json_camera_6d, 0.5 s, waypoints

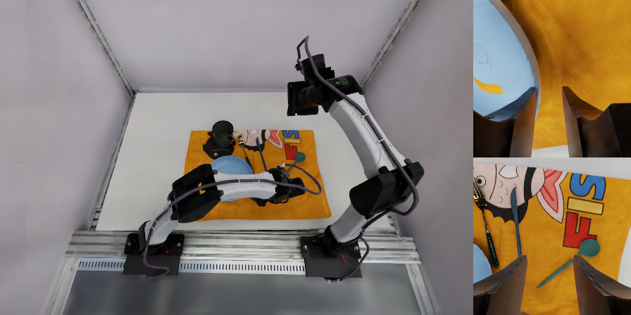R 200 -159 762, -11 -16 98, 99 -7 10, 41. L 57 138 857, -18 1 98, 66 74 12, 25. Camera 850, 0 -49 -87
{"right": {"position": [0.200, -0.159, 0.762], "rotation": [-0.057, -0.984, -0.166, 0.992, -0.075, 0.100], "gripper": 0.041}, "left": {"position": [0.057, 0.138, 0.857], "rotation": [0.725, -0.674, 0.140, 0.664, 0.738, 0.120], "gripper": 0.025}}

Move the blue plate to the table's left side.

{"right": {"position": [0.200, -0.159, 0.762], "rotation": [-0.057, -0.984, -0.166, 0.992, -0.075, 0.100], "gripper": 0.040}, "left": {"position": [0.050, 0.131, 0.868], "rotation": [0.722, -0.678, 0.136, 0.663, 0.735, 0.143], "gripper": 0.024}}
